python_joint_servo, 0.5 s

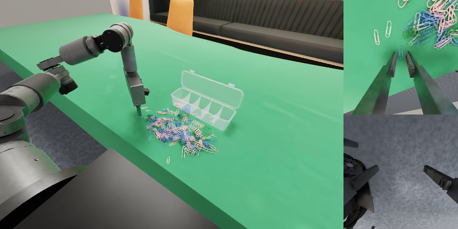R joints 68 -80 -88 -82 8 55 -5, 180 -379 -498, 10 -5 -99, 5 -100 6, 92. L joints -159 -39 149 -116 -85 109 -27, 445 424 27, -1 0 -100, -55 -83 0, 18. Torso joints 344. Base. Head 35 42. Camera 130 32 447, 61 43 -67, 57 -82 0
right.servo_j([1.186, -1.401, -1.539, -1.428, 0.138, 0.953, -0.083])
right.gripper.move(0.092)
left.servo_j([-2.775, -0.677, 2.597, -2.024, -1.476, 1.899, -0.468])
left.gripper.move(0.018)
torso.move(0.344)
base.move(0.000, 0.000, 0.000)
head.move(0.611, 0.731)

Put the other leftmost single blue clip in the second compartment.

left.servo_j([-2.665, -0.700, 2.495, -2.048, -1.426, 1.946, -0.457])
head.move(0.610, 0.731)
